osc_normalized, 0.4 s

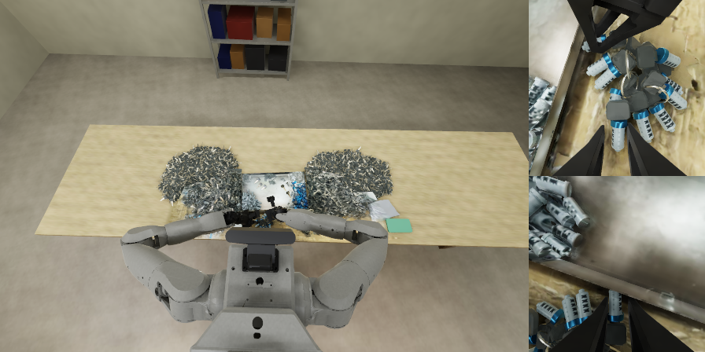R 428 -35 19, 30 25 -92, 36 -92 -13, 20. L 379 62 21, 17 -59 -79, -96 -27 0, 22. Camera 43 -13 1327, 44 2 -90, 4 -100 0

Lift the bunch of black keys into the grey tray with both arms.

[0.008, 0.002, 0.005, -0.003, -0.002, 0.000, 1.00, -0.004, -0.002, 0.000, -0.001, -0.004, -0.006, 1.00]
